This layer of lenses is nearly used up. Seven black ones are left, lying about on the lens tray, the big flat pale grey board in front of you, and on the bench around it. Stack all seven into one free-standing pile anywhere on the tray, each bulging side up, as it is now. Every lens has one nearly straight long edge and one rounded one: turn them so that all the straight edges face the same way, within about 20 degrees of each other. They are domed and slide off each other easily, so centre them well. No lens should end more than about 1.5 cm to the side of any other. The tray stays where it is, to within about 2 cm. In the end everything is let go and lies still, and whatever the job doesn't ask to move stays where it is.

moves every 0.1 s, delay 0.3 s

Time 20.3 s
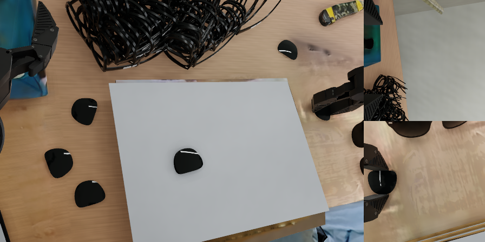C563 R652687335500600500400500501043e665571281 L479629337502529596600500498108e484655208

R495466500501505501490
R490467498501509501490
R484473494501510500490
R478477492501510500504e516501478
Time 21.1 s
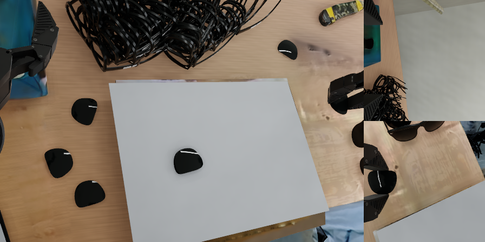C563 R644666331501600500402501518043e673566271 L479629337502529596600500498108e484655208

R469493486501510500490
R468494486501510500493
R467496485500510501494
R468497485500510501493e503507496
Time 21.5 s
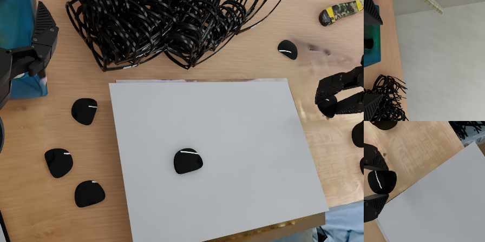C563 R632662326500600500406500534043e677568264 L479629337502529596600500498108e484655208

R469498485500510500490e501506499
R468499484499509500490
R468501483499509500490
R468501484500510500490
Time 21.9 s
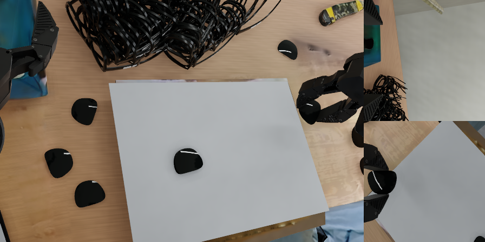C563 R620660321500600501413500549043e678569262 L479629337502529596600500498108e484655208

R468502484500510500504
R468502484500509500500
R468503484500509500490
R469504484500509499490e482498526
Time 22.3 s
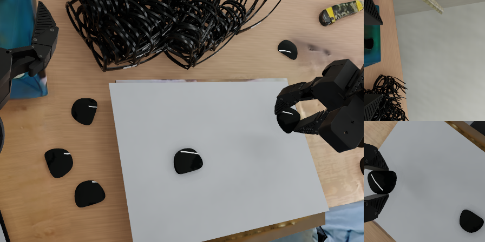C563 R607660314500600501422499562043e676568266 L479629337502529596600500498108e484655208

R469504484499509499490e479501528
R467505482499509500504
R468506484500509500500
R468506484500509500490
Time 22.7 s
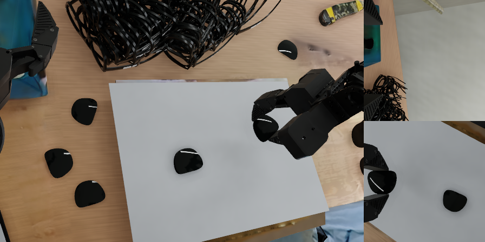C563 R595661309500600501432500574043e669565275 L479629337502529596600500498108e484655208

R468506484500509500490
R467507484500509500504
R469508485499509501500
R473507487499507501490
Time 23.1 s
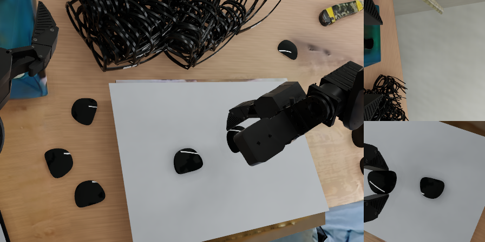C563 R583663303500600501445499583043e657567287 L479629337502529596600500498108e484655208

R478506490499506501490
R482506491499506501490
R486506492499507500504
R489505493499506500500
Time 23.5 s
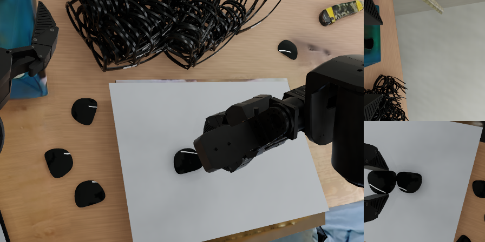C563 R571666297500600501456499590043e643577297 L479629337502529596600500498108e484655208

R492502497500504501490
R495502500
R495502499500501500504e492493503
R495504497e490492504
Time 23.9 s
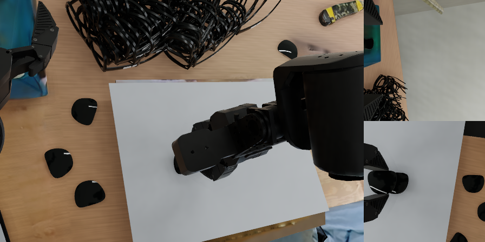C563 R567668294500600500463500593043e636583299 L479629337502529596600500498108e484655208

R496503501500500499490
R497504500
R498503500500500500504
Re499494500
